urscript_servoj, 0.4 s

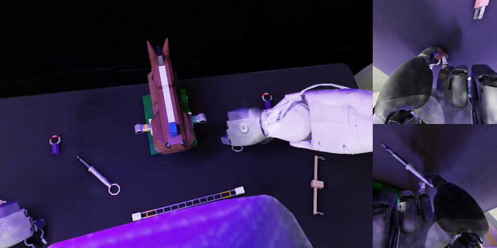R joints 112 -31 -63 86 -127 -26 6, 467 -170 44, 33 -12 -94, -35 -94 0, 11, tips -44 -82 191, -42 -103 196, -27 -77 97, -7 -80 92, 12 -87 82. L joints 122 -53 -97 95 -144 -45 -14, 311 387 9, 21 15 -97, 60 -80 0, 13, tips -44 81 186, -43 108 192, -27 81 96, -7 82 90, 12 88 79. Camera 173 13 798, 42 -6 -91, -13 -99 0
servoj([1.9560, -0.5330, -1.1006, 1.4944, -2.2080, -0.4552, 0.1046]) # right
rq_move(226) # right
set_thumb([-0.044, -0.082, 0.191]) # right
set_index([-0.042, -0.103, 0.196]) # right
set_middle([-0.027, -0.077, 0.097]) # right
set_ring([-0.007, -0.080, 0.092]) # right
set_little([0.012, -0.087, 0.082]) # right
servoj([2.1359, -0.9270, -1.6989, 1.6564, -2.5124, -0.7867, -0.2431]) # left
rq_move(221) # left
set_thumb([-0.044, 0.081, 0.186]) # left
set_index([-0.043, 0.108, 0.192]) # left
set_middle([-0.027, 0.081, 0.096]) # left
set_ring([-0.007, 0.082, 0.090]) # left
set_little([0.012, 0.088, 0.079]) # left

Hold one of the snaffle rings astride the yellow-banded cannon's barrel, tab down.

servoj([1.9560, -0.5342, -1.1006, 1.4944, -2.2073, -0.4552, 0.1051]) # right
rq_move(250) # right
servoj([2.2880, -0.9038, -1.7949, 1.7289, -2.4303, -0.8042, -0.1727]) # left
rq_move(255) # left
